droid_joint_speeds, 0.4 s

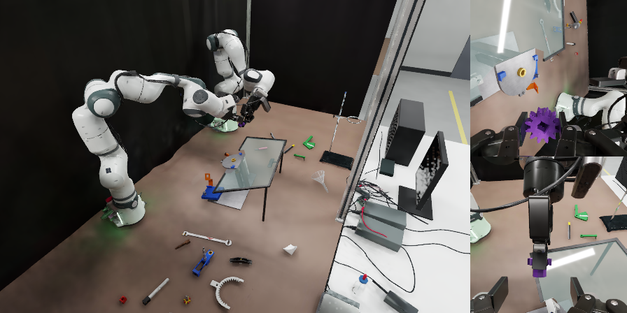R joints 44 -8 13 -127 54 156 -70, 331 34 411, 10 74 -67, 99 -13 1, 75. L joints -14 -18 -22 -140 -76 124 20, 337 93 366, -12 -82 -56, -11 -55 83, 41. Camera 954 -1103 1122, -39 70 -60, 88 48 0

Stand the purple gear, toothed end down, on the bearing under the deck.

[0.00, 0.00, 0.00, 0.00, 0.00, 0.00, 0.00, 0.15, -0.01, 0.00, 0.00, 0.01, -0.01, -0.01, 0.00, 1.00]
